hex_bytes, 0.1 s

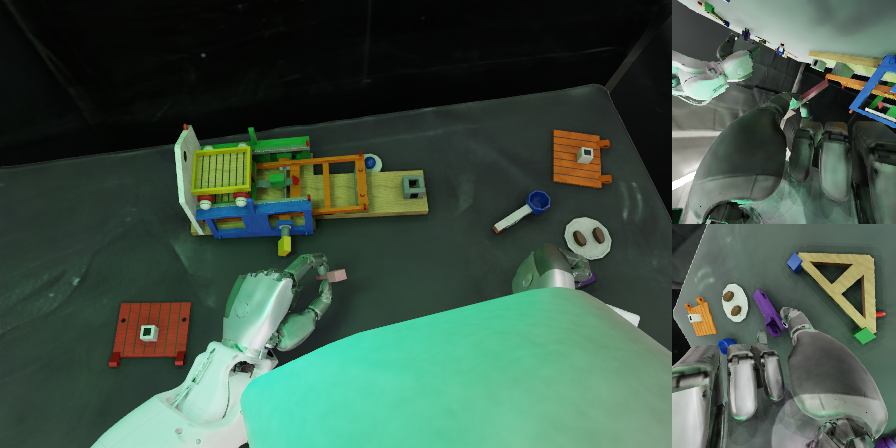R 355 762 243, 72 64 25, 33 1 -94, 41, tips -50 -70 200, -47 -121 200, -25 -78 97, -5 -81 92, 14 -86 82. L -11 693 235, 72 46 52, -35 -41 84, 3, tips -40 88 190, -41 99 190, -27 76 99, -5 78 94, 13 84 84. Camera 799, 0 91 42, 100 0 0

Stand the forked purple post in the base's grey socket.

7FD7FB8138008008008CD800800800800800800800800800800800800800800800800800800800800800FFF800800800800800800800800800800800800800800800
